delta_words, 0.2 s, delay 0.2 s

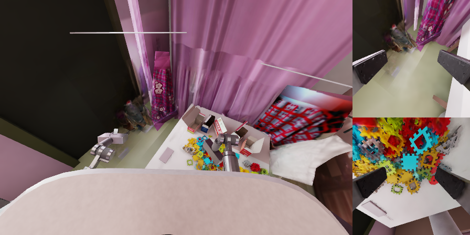R 270 926 337, 1 100 -1, 45 -1 -89, 94. L -416 826 504, 2 66 75, 100 0 -2, 94. Base. Camera 1037, 1 78 63, 100 -2 0

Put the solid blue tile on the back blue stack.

R right 0 tipaway 0 B504500503
